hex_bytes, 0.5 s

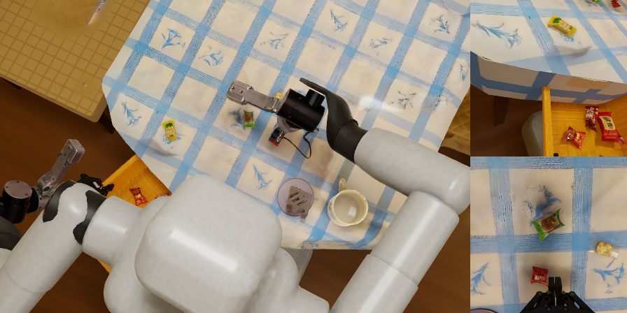R 102 1353 308, -10 99 10, 47 -4 88, 1. L -317 1455 181, 65 72 23, 62 -33 -71, 4. Camera 1400, 0 98 17, 100 0 0

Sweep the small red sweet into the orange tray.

7AB86F8007FF7F87CFF95800800800800800800FFF
